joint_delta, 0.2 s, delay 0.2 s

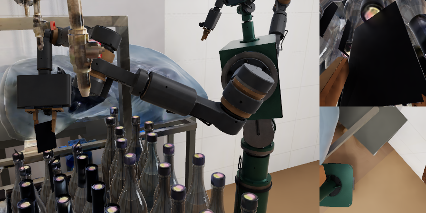R joints 107 43 100 99 -48 75 13, 327 -492 448, 37 3 -93, 2 -100 -2, 72. L joints -39 64 29 -66 -104 111 32, 559 511 286, -22 42 -88, -88 -47 0, 37. Base. Head 34 40. Camera -2 1135 606, 32 -89 -31, -94 -34 0

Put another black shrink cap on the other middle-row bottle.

L505499501498502494498494 B500500500 E499500
